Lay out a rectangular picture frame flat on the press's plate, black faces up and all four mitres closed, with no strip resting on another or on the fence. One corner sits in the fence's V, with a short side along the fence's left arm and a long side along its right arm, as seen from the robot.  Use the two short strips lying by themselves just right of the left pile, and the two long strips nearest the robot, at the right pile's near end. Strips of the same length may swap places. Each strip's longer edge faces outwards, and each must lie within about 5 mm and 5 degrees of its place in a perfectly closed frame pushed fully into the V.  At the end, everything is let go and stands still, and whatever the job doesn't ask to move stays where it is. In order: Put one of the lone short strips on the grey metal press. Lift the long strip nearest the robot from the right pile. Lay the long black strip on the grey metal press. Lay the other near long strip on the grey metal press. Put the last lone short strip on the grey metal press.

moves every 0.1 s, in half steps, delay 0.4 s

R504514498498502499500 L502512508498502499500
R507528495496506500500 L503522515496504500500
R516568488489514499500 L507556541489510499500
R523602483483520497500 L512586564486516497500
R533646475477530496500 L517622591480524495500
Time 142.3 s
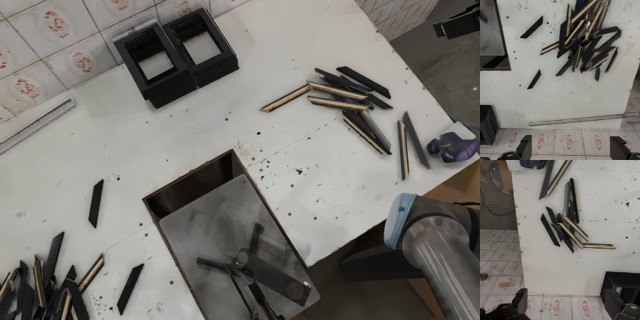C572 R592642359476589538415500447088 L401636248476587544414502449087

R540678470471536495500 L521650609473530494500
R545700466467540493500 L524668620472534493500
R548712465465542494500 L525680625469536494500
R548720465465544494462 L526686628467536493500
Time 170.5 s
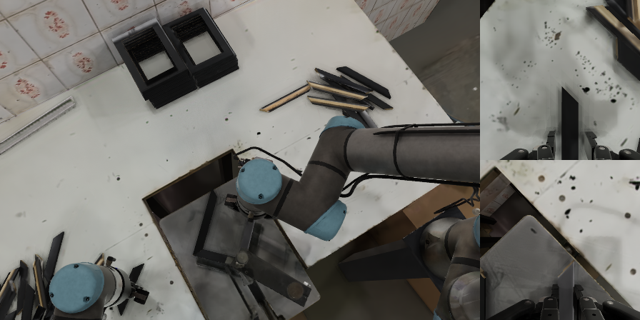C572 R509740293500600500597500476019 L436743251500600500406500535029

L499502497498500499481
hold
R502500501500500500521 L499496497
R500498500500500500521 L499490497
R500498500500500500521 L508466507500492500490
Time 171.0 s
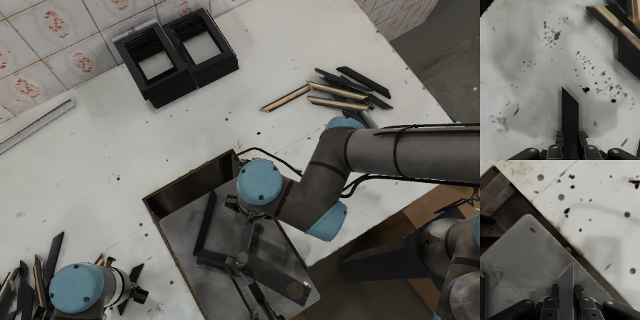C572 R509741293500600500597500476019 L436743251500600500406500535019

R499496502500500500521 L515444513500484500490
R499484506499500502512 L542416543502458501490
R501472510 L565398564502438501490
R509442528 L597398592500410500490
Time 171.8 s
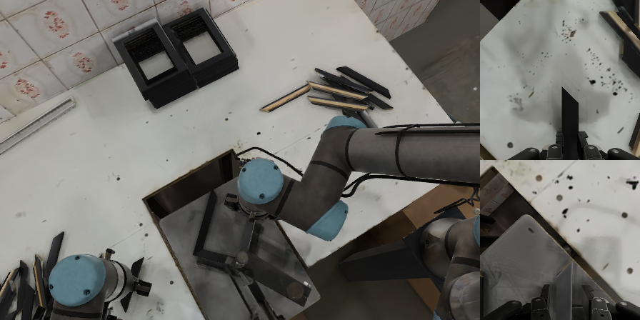C572 R510739294500600499597499476040 L442733256500600500401500517019

R609376627 L668472654500360500490
R629390638 L670490655500360500490
R642404643 L671504656500360500490
R654422646 L668526649500374500490
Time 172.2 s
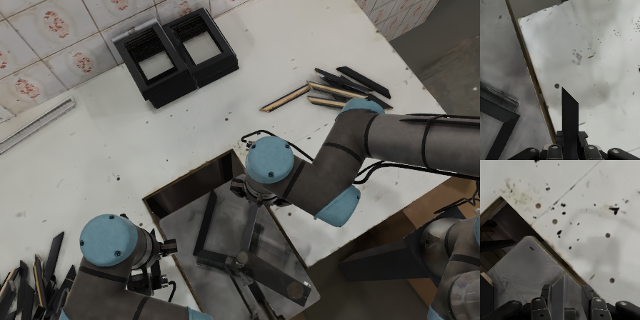C572 R515726302500600499597500476040 L458724272500600500406500466019

R659432649 L665546643500386500490
R654446641 L643562621500416500490
R648454633 L624574601500440500490
R621466606 L589566569500464500490
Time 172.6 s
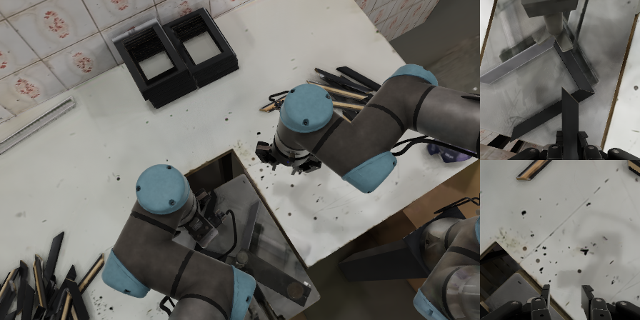C572 R531713319500600499597500476040 L478723290500600500441500420019

R596474582 L559554545502480501490
R563484555 L536536525502490501490
R537490532 L520520514
R519494520 L511510509
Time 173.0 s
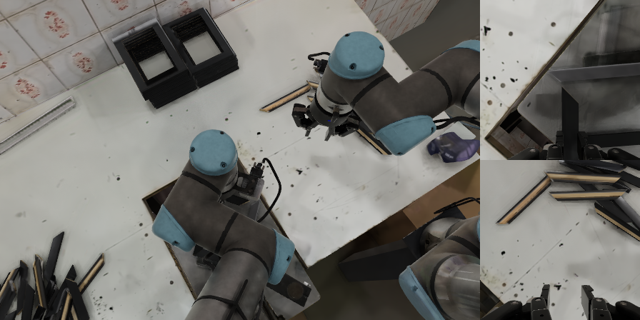C572 R549707336500600499597500476040 L494731304500600499471499404019

R507496511 L506504506
R503496506 L505500503
R501496505 L503500502
R500496504
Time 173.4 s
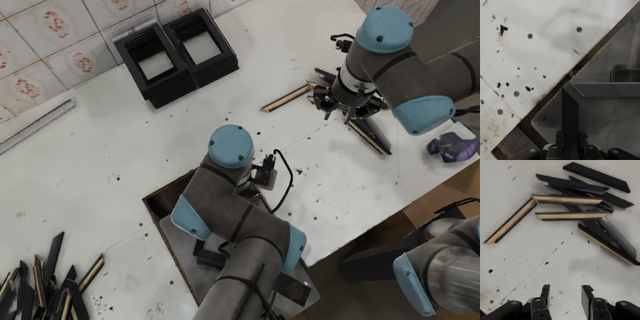C572 R556705342500600498597500476040 L498735307499600500475500403019

R501498503
hold
hold
hold
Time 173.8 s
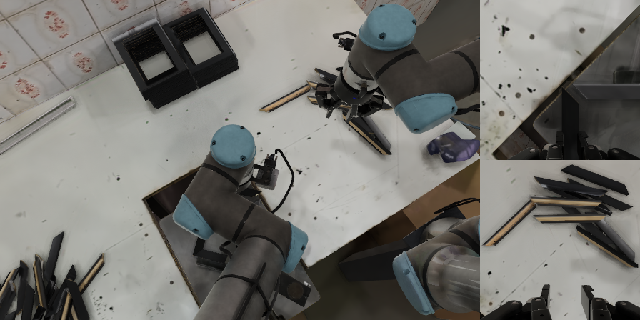C572 R557705343500600499597500476040 L498735308499600500475500403019

L498502499
L499506497
L499514495
L499524490
L497532485
L497534482498498499490
L497530482
L497524482
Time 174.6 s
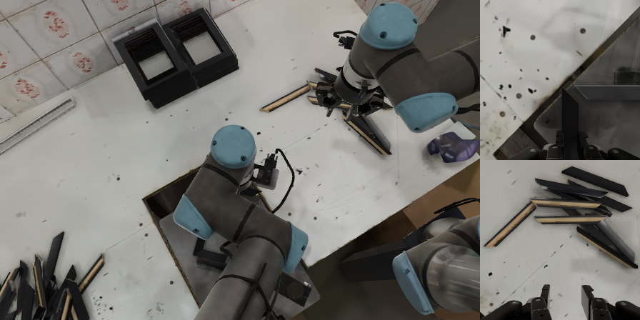C572 R557704343499600499597500476040 L499736308500600500475500403019

L497518485
L498512487
L499508490
L500506493
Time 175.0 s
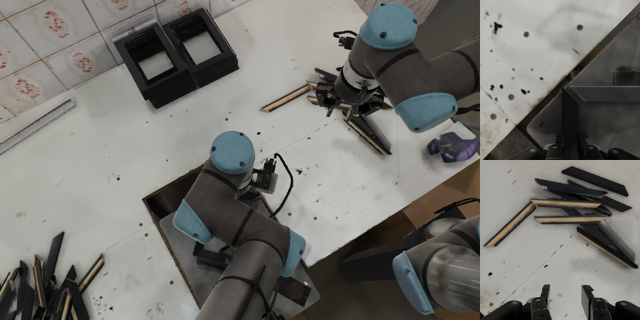C572 R557705343500600499597500476040 L498739306500600500476500403019

L500504496
L499502497
hold
L499500497500500500521
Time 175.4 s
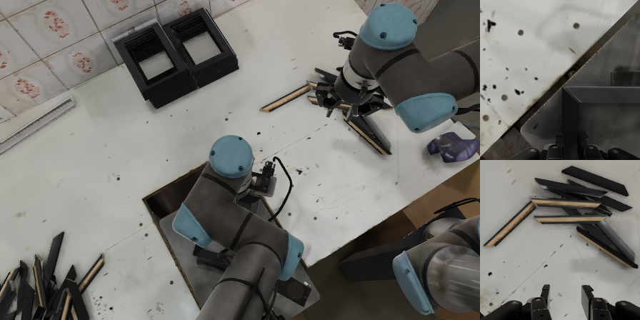C572 R557705343500600499597500476040 L498741304500600500476500403019

L500500500500500500521
L500498500500500500521
L500496500500500500521
L500482500500500500520
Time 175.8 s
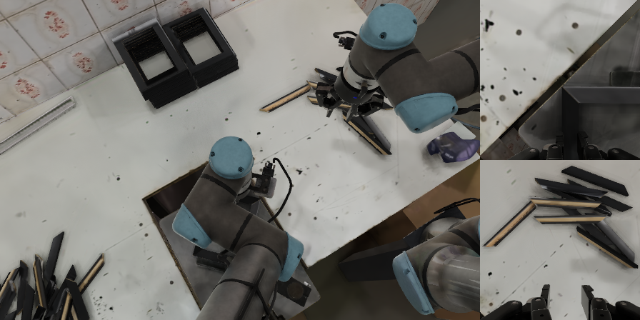C572 R557705343500600499597500476040 L498741304500600500476500403019

L499468502500500500506
L490434501
L478404501
L449374492
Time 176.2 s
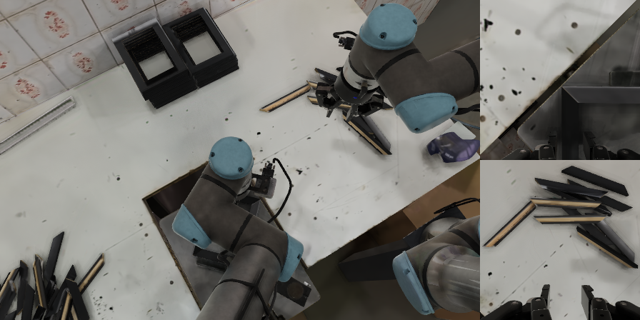C572 R557705343500600499597500476040 L498741304500600499476499403039

L421354480
L388356459
L361364441
L346388423
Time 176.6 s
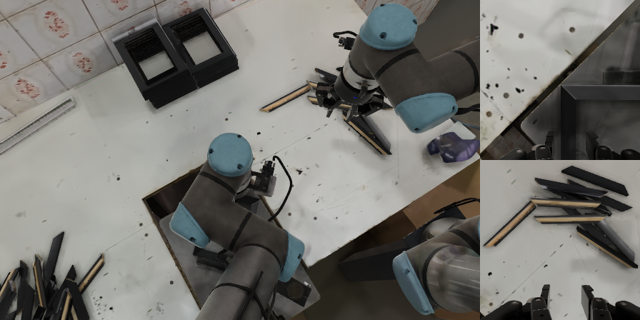C572 R557705343500600499597500476040 L496733304500600499476499403039

L337410411
L355436415
L375454424
L413472446
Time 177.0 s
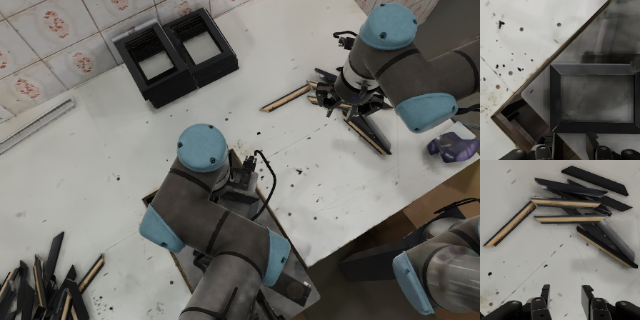C572 R557705343500600499597500476040 L483716299500600500476500403039

L446484465
L470492480
L484496491
L491498495
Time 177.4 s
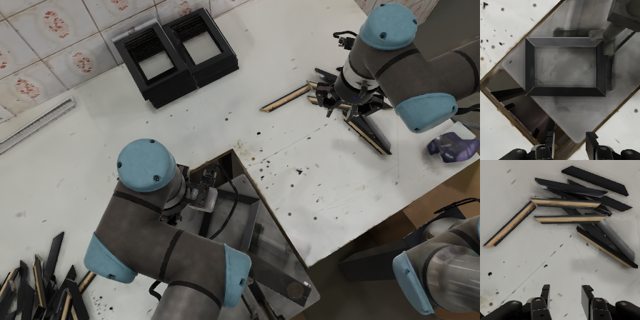C572 R557705343500600499597500476040 L466708289500600500476500403039

L495498497
L497498498
hold
hold
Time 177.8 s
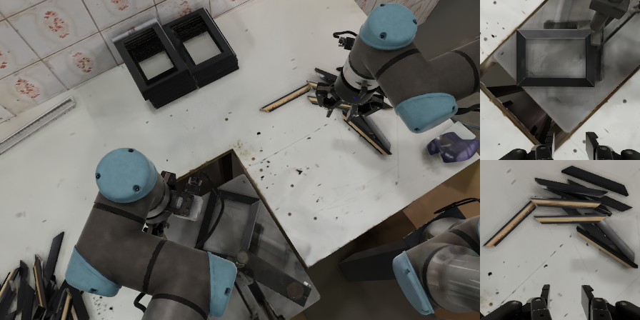C572 R557705343500600499597500476040 L463707287500600500476500403039

hold
hold
hold
hold
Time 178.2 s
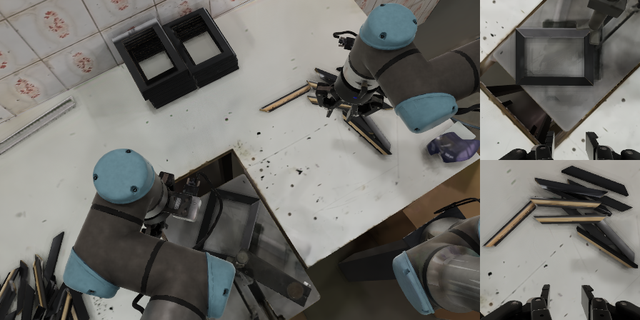C572 R557705343500600499597500476040 L462707287500600500476500403039

hold
hold
hold
hold
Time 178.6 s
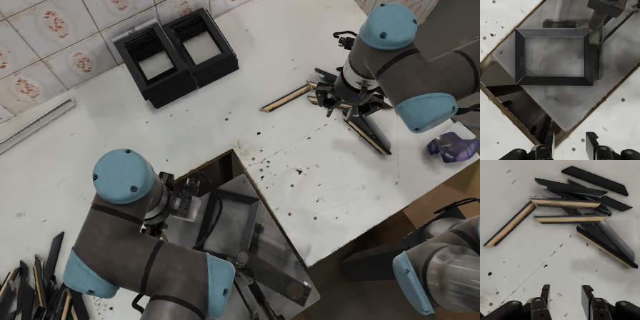C572 R557705343500600499597500476040 L462707287500600500476500403039

hold
hold
hold
hold
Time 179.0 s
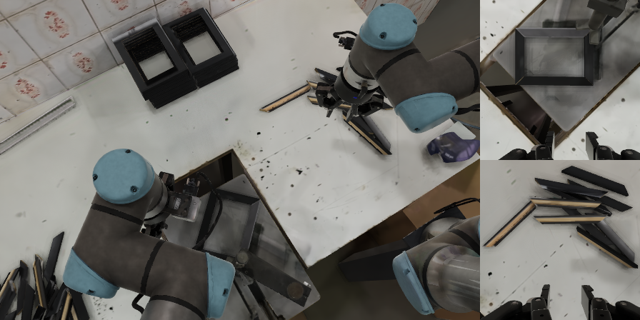C572 R557705343500600499597500476040 L462707287500600500476500403039

hold
hold
hold
hold
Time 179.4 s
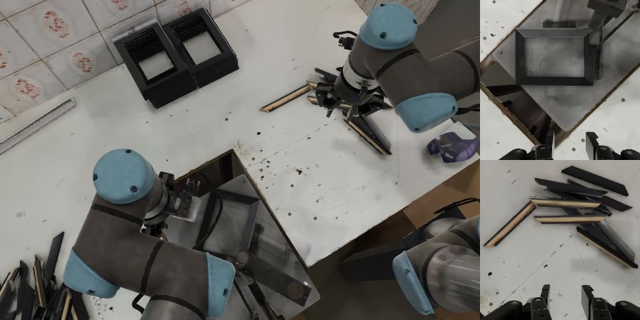C572 R557705343500600499597500476040 L462707287500600500476500403039

done
